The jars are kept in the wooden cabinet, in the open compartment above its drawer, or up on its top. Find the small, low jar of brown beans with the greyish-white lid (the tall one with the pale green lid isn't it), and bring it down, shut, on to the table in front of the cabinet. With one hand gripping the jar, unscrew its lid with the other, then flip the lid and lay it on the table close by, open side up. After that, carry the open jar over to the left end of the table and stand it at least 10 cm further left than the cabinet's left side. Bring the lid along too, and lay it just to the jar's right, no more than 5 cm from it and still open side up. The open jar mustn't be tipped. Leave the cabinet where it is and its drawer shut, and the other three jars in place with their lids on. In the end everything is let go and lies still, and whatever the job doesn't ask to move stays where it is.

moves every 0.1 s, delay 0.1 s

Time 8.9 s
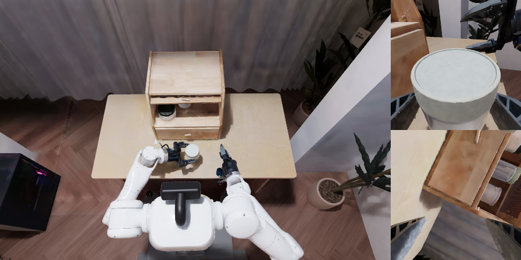C562 R543805382482524595452413513086e592764256 L499815378590539520521501402078e414785291

R499500500507489457500 L502529486499515500490
R500501500504492470500 L502524490498511500490
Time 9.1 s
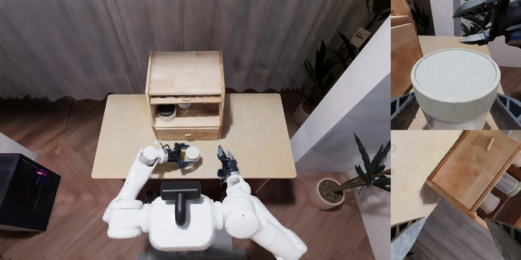C562 R543804382482524595426433503086e595761259 L500820374592539509510501400078e414784294

R488504490501494486500 L502521494499507500490
R477506480501493488500 L502524492500509500490
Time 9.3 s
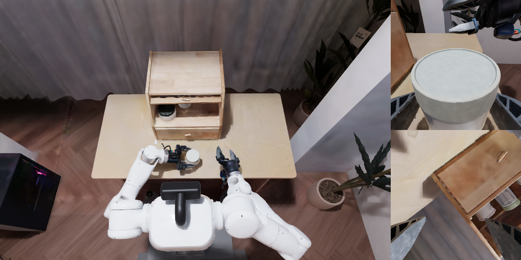C562 R541805381481524595418442499086e597759260 L501824373592538504504501400078e416784298

R479507482499494492500 L501521493499507501490
R480507482499495492500 L501516498
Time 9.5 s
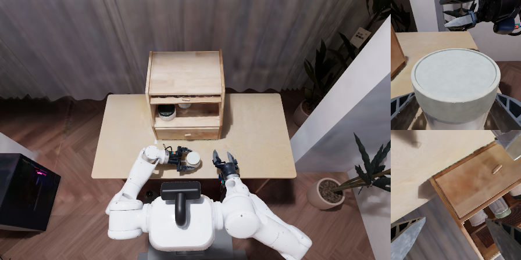C562 R537806377479526594415448495086e598759260 L501829371592539499498501400078e417784300

R476506479500493488500 L501515500
R480507482499494492500 L500512500
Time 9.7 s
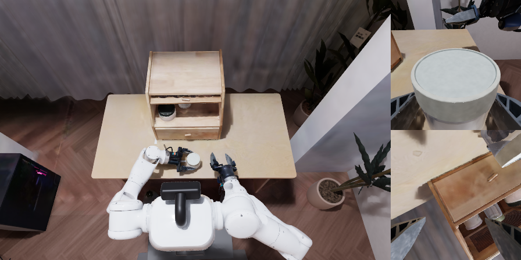C562 R534807374477526594412454492086e598758260 L501831371592539498498501400078e417784301

R480506482500495492500 L500505500
R476508478500493488500
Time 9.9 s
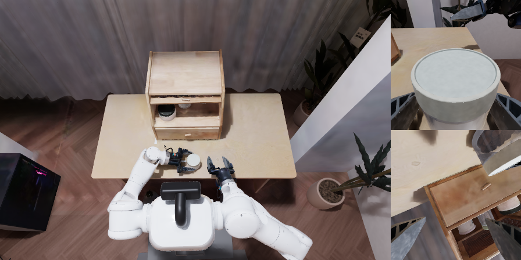C562 R530808370475527593409460488086e598758259 L501833371592539498498501400078e418784301

R480507482499495492500
R480506484499495492500
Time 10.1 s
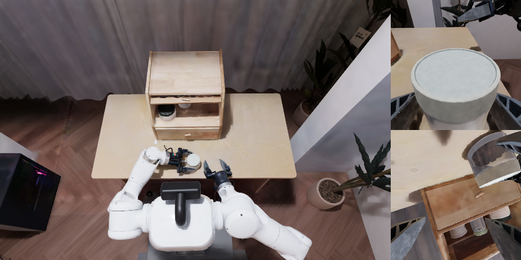C562 R525809366473529592407467483086e597758259 L501833371592539498498501400078e418784301

R474507480500493488500
R480505485500495492500
